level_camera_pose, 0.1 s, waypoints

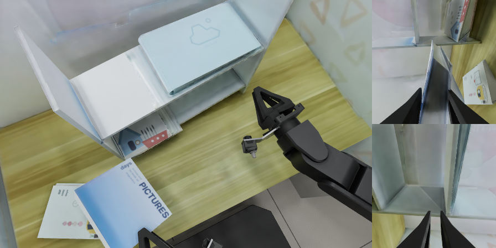R 163 494 245, -51 6 86, -4 -100 5, 13. L -74 499 -48, -57 14 81, 7 99 -12, 34. Camera 704, 0 94 33, 100 0 0
R541624311449506586496400505013 L481625238443514581507599488034

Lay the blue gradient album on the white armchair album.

R533619310447507585496400506014 L469637234440519578505598480000
